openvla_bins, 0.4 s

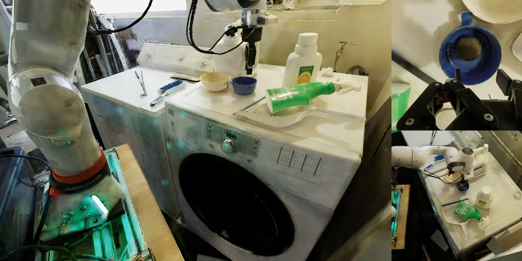R 224 -257 806, 6 83 56, 13 -56 82, 55. Camera 441, -7 -82 -57

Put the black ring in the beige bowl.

126 145 140 129 136 134 163
